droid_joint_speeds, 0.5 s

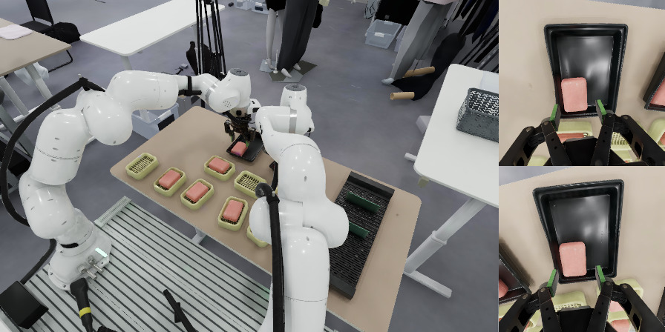R joints 25 51 4 -53 -4 104 39, 695 -57 67, 0 -1 -100, -16 -99 1, 65. L joints -19 36 -2 -80 2 115 -27, 678 168 66, 0 0 -100, 12 -99 0, 65. Camera -68 -365 900, 57 37 -74, 54 -84 0

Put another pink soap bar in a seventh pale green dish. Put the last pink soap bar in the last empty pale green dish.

[0.00, 0.02, 0.00, -0.02, 0.00, 0.03, 0.00, 0.21, 0.01, 0.03, -0.01, -0.01, 0.01, 0.03, 0.01, 0.21]
